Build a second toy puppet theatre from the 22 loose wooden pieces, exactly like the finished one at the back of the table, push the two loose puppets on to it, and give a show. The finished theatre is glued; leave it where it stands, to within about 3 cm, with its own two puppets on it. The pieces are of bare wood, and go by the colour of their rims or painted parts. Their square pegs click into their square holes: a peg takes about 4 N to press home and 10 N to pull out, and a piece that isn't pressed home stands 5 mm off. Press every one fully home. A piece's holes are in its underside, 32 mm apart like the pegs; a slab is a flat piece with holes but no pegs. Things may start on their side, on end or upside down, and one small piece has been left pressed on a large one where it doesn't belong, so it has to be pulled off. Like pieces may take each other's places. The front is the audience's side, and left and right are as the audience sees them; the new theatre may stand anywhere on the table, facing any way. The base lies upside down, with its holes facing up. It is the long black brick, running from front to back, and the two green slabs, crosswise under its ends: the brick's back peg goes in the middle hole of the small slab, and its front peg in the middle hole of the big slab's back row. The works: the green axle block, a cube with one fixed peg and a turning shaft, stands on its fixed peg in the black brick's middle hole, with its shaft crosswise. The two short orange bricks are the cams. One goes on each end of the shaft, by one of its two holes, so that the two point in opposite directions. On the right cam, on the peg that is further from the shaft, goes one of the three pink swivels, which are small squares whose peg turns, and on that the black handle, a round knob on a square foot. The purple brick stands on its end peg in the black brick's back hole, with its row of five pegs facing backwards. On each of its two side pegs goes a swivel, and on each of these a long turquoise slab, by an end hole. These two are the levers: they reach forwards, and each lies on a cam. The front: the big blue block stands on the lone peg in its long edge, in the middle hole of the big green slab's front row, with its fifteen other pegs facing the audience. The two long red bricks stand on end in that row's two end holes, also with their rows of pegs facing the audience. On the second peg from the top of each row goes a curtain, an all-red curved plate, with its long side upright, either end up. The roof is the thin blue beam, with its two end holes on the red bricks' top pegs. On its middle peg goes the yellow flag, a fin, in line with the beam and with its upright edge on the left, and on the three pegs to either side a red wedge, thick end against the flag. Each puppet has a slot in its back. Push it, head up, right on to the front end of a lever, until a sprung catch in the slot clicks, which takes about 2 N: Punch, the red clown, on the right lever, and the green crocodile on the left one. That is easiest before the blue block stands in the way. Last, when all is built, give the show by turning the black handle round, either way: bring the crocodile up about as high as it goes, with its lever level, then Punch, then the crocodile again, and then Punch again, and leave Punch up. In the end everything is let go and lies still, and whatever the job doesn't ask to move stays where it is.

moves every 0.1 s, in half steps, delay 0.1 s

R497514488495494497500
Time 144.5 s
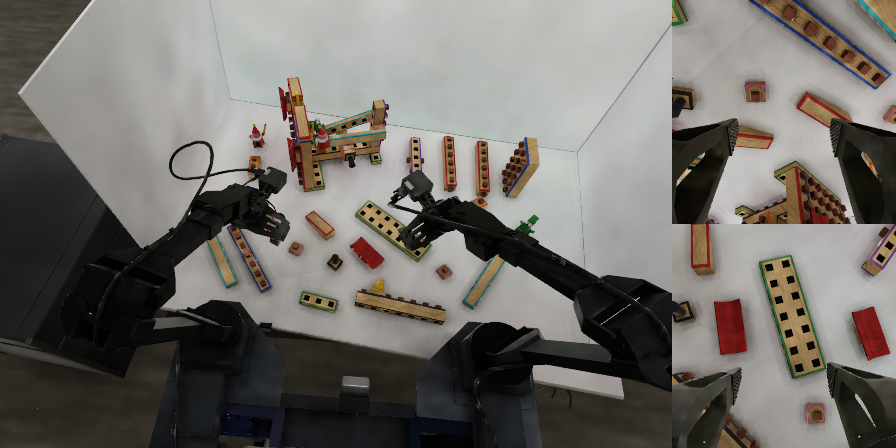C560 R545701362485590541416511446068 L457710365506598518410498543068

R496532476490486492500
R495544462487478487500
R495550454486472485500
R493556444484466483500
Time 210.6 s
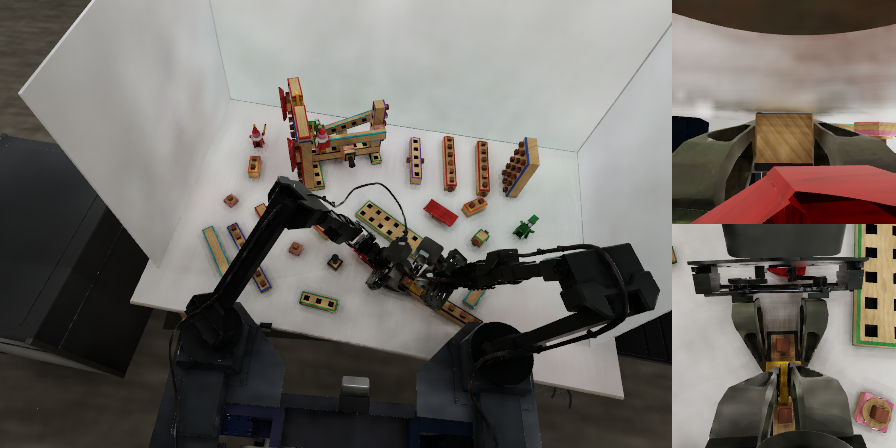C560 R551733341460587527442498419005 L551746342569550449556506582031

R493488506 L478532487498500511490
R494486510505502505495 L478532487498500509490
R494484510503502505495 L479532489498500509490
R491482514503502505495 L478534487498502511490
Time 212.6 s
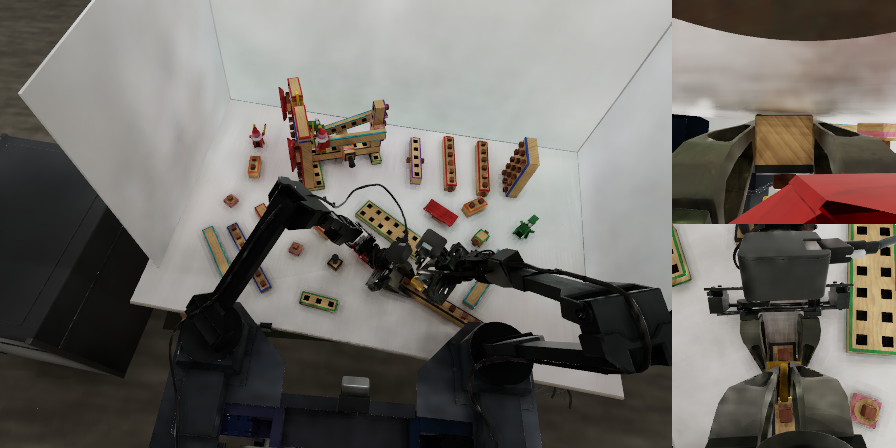C560 R550724341458587528441497419005 L551746341569550448556507583031

R503494503 L488512501501500504490
R502496500 L489512498
R502494500 L492508502502502501490
R500492502 L493502506
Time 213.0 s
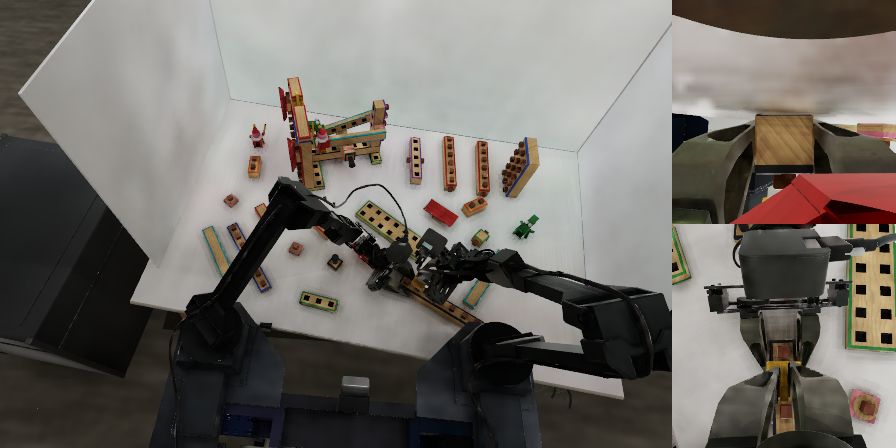C560 R550724341459587527441497419005 L551746341569550448556508583031

R502494500 L495502503502502500490
R502496500 L497498505
L497500503
R502498501 L495500505
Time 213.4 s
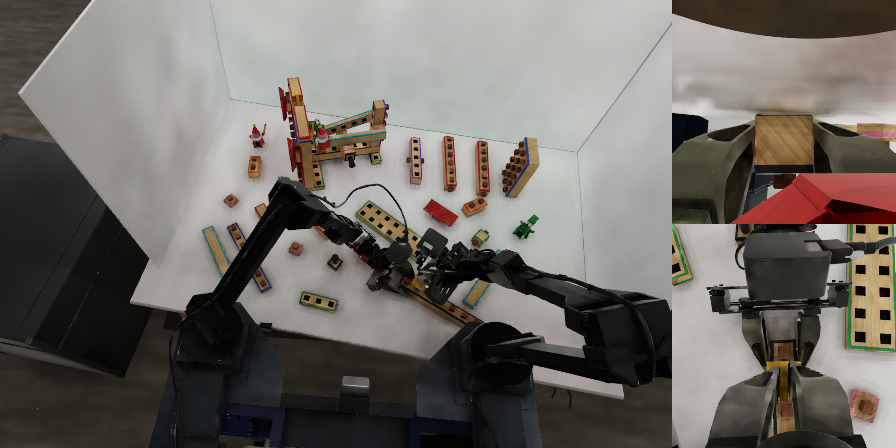C560 R550723341459587527441498419005 L551746341569550448556508583031

L497500505
L497500503
L495500505
L495500505
L495502505
L495500505
L495500505
L495500505
L497498503
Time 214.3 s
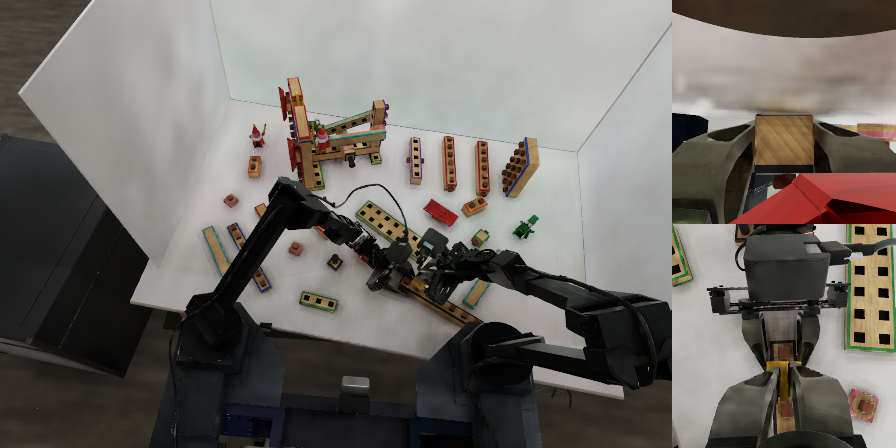C560 R550723341459587528441498419005 L551746341569550448556508583031

L497498505
L497500503
L497500503
L497500503
L495500503
L495502505
L495500505
L495500505
L495500503
L495500503
L495500503
L497502505
L495500505
L495500505
R508496508500498500495 L495500505504500499525
R518490516500496500495 L497500503502500500525
R526488523502494500495 L495500503502502500521
R522488526504494499495 L494500501
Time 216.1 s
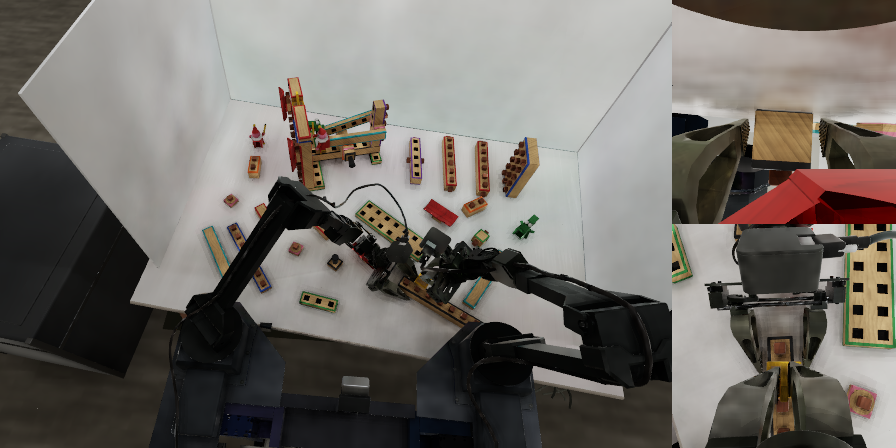C560 R552723341459587526441497419005 L551746341570550448556508583053

R523488521504494499495 L493502506
R525484521504492499495 L495502503
R531484519504492499495 L495502505
R531484519504494499495 L495502505
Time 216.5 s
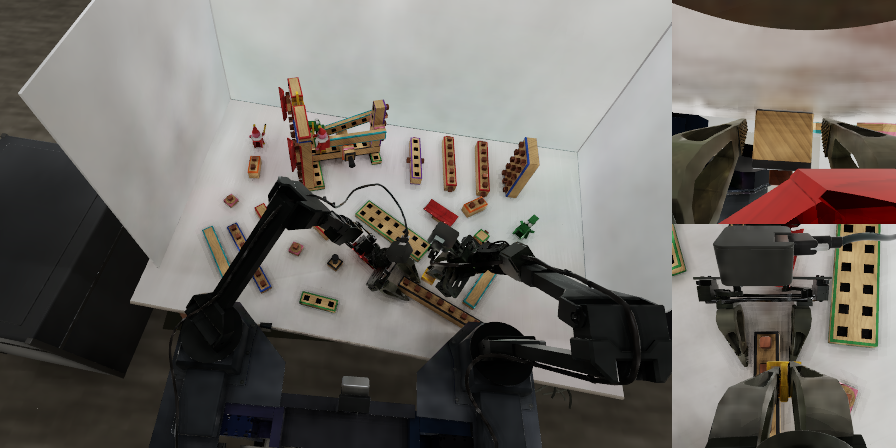C560 R557721343458587526444498417005 L551746341569550448556508583055

R530484522504494499495 L495502503
R529484520504492499495 L496502501
R529484520504492499495 L497500503
R533484517504494499495 L493498506
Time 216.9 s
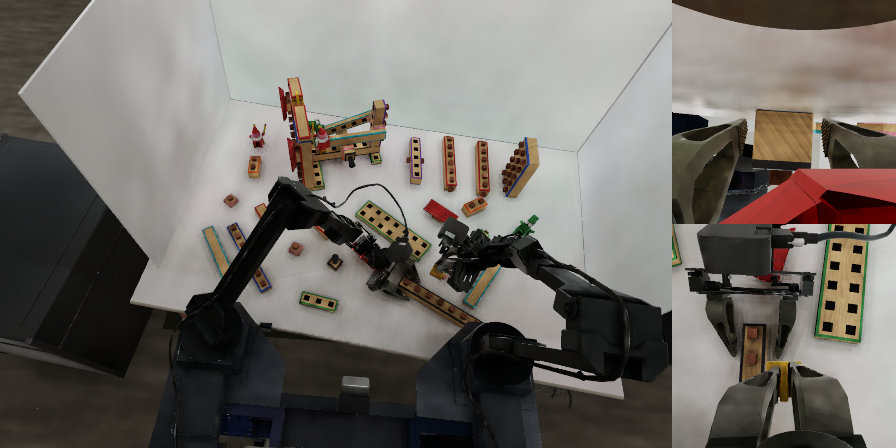C560 R562719346457587525447499415005 L551746341569550448556508583055

R532484513504494499495 L492492510
R533486509504494499495 L492488508
R533486509503494497495 L490486511501500498500
R535484510504494499495 L492482510
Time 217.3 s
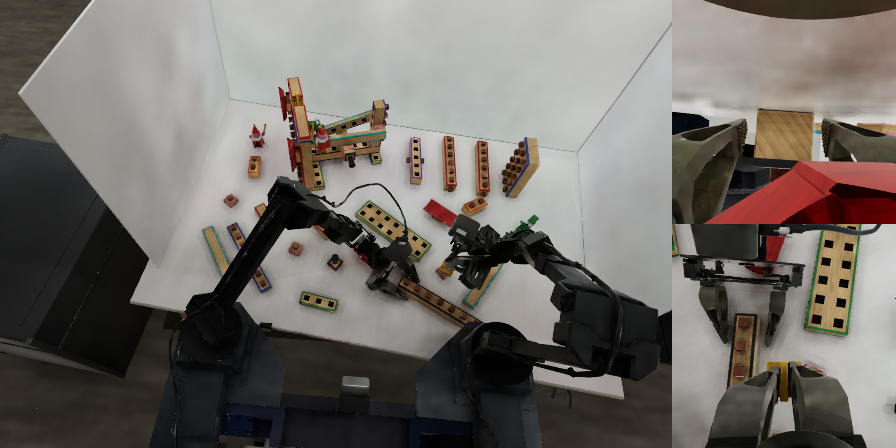C560 R567717347457587525450500413005 L551746341569550448556509583055

R535486510504494499495 L493478512
R535486508504494499495 L494474510
R532486507503494497495 L496474509
R532486505503494497495 L496472507
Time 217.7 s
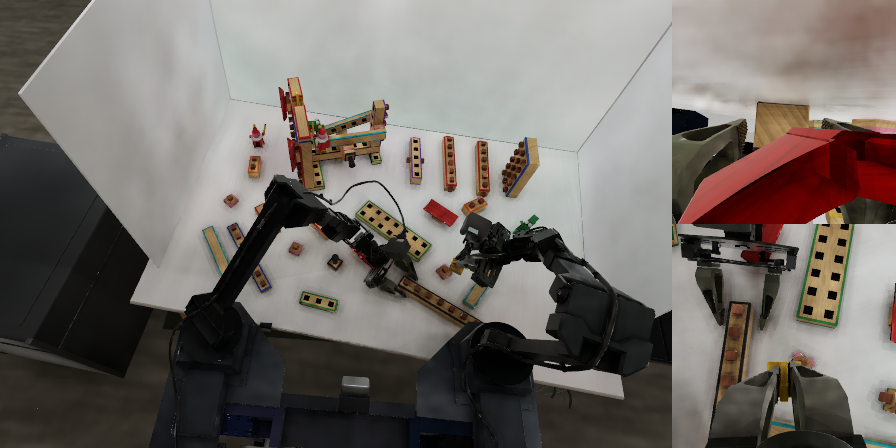C560 R573715347456587524453501412005 L550744343569550448555509583055

R533488502 L494472508
R537486502 L492470510
R536488498502496500495 L492470508503500497500
R536486496 L491468506
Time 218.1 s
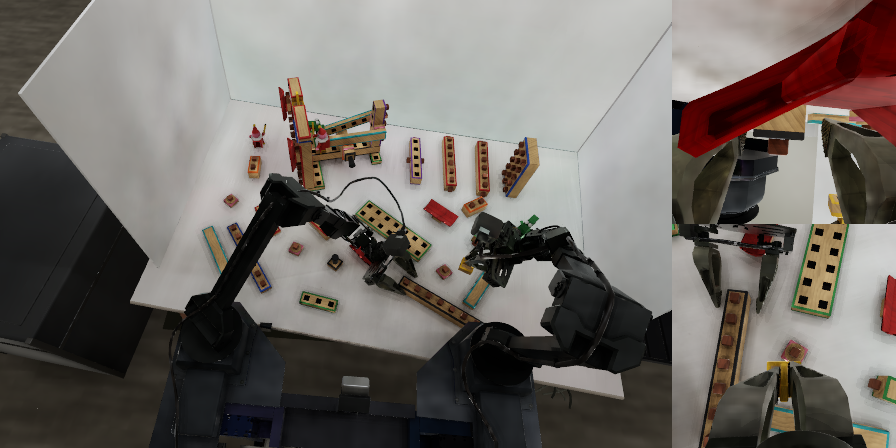C560 R578714346456587524455502411005 L549742344569550449555509583055

R534486496502494500495 L494468508
R536486498 L492472508
R533488499 L492470510
R532488497500496498495 L489470513501500498500
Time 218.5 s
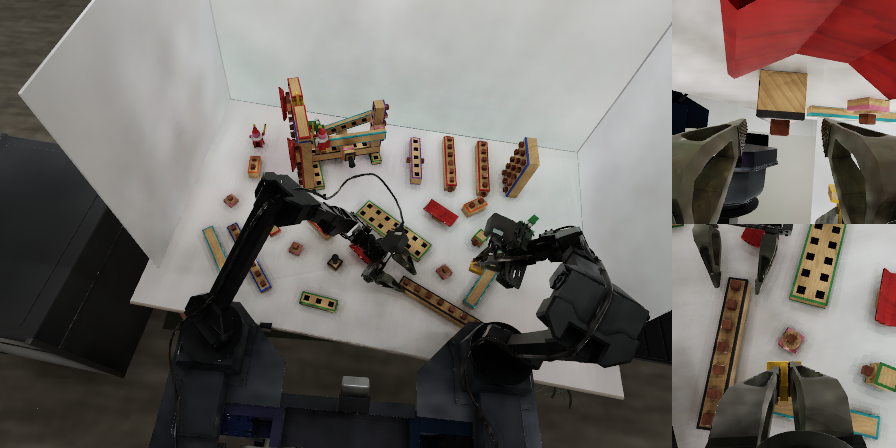C560 R583712345455586523457502410005 L548739344570551449554509583055

R531490493 L487470513500500500500
R535490490 L483470516500498502500
R535490490502496500495 L483470514500498502500
R536492487 L483468516500498500500
